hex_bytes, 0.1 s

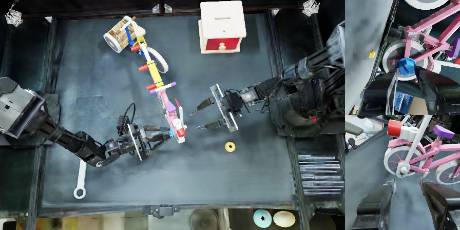R 67 806 239, -91 25 -35, -39 -18 90, 39. L -22 812 198, 92 4 38, -11 -92 36, 24. Camera 914, -1 95 30, 100 1 0

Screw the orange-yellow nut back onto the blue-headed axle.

7F27DF7CD80B7AB73555B800800800800800800FFF
